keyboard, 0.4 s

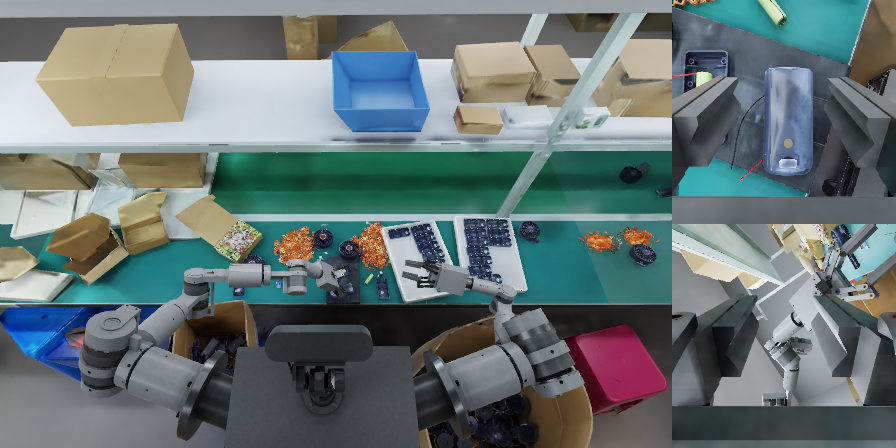R 242 1198 584, -97 -2 25, -16 83 -53, 36. L 20 1358 597, 45 87 19, 32 4 -95, 56. Camera 1439, -1 84 54, 100 1 0

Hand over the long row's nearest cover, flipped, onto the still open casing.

R> a45 f43 s35 i7 q18 l20 L> z2
